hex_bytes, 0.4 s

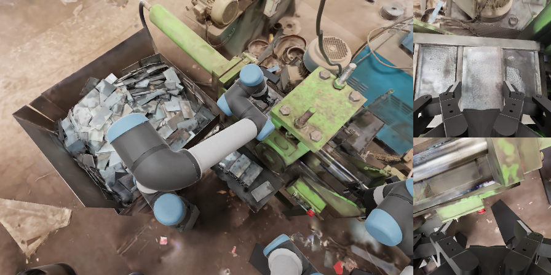R 536 849 69, -1 100 -2, 37 -2 -93, 85. L 257 892 536, 38 90 20, 69 -13 -71, 59. Camera 1153, -1 93 36, 100 1 0

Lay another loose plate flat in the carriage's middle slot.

8008008008008008000047DB80D8758318027FD6BF
